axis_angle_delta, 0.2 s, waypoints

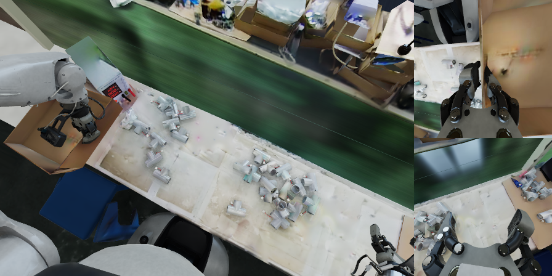R 398 -557 207, 75 -29 -59, -36 -93 1, 121. L 261 460 205, -47 -14 -87, 6 98 -19, 6. Camera 245 -6 916, 27 13 -95, 44 -90 0

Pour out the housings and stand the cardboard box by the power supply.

right position: 0.0 0.0 0.0
left position: 0.0 2.7 -1.8; rotation: 0.99 0.01 -0.12 3.5; gripper: 0.0
